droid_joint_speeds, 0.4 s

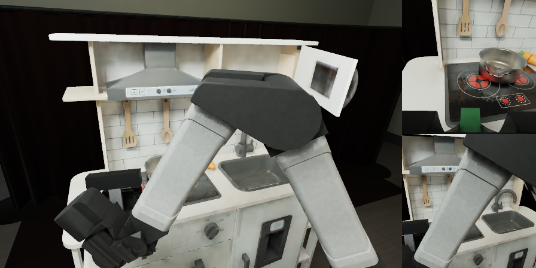R joints 63 122 59 21 70 37, 325 302 23, 95 -21 -23, -20 -98 7, 23. Camera -146 322 424, 86 -34 -39, -35 -94 4

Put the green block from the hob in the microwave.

[0.00, -0.23, 0.09, -0.32, -0.01, 0.01, 1.00]
